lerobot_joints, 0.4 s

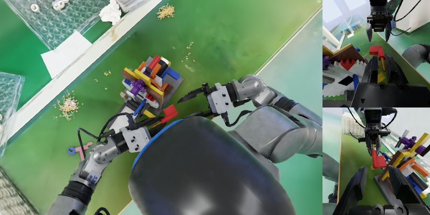R joints 27 -33 -1 -12 16 -39 58, 134 -108 141, 42 88 -21, 89 -35 30, 39. L joints -54 55 -82 -6 -27 -29 -28, 152 -45 134, -24 -93 -26, -89 32 -33, 12. Camera 91 14 765, 14 -13 -98, -69 -72 0
{"right_j1.pos": 26.6, "right_j2.pos": -33.5, "right_j3.pos": -1.3, "right_j4.pos": -11.8, "right_j5.pos": 16.3, "right_j6.pos": -39.2, "right_j7.pos": 58.2, "right_grip.pos": 48, "left_j1.pos": -53.9, "left_j2.pos": 54.7, "left_j3.pos": -82.1, "left_j4.pos": -6.1, "left_j5.pos": -27.4, "left_j6.pos": -28.5, "left_j7.pos": -27.9, "left_grip.pos": 15}

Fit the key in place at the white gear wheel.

{"right_j1.pos": 27.0, "right_j2.pos": -33.8, "right_j3.pos": -2.3, "right_j4.pos": -11.2, "right_j5.pos": 16.5, "right_j6.pos": -39.8, "right_j7.pos": 58.3, "right_grip.pos": 47, "left_j1.pos": -53.9, "left_j2.pos": 54.7, "left_j3.pos": -82.1, "left_j4.pos": -6.0, "left_j5.pos": -27.4, "left_j6.pos": -28.5, "left_j7.pos": -27.9, "left_grip.pos": 0}
